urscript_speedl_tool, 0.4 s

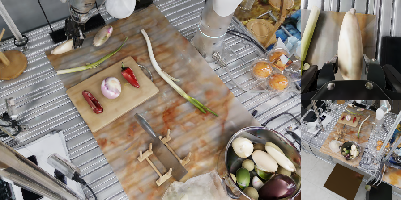R -337 927 756, -38 92 -10, -55 -13 82, 46. Camera 990, 2 89 45, 100 -2 0

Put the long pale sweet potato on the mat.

speedl(in_tool([-0.006, -0.003, 0.018, 0.00, 0.00, 0.00]), a=5)
rq_move(239)
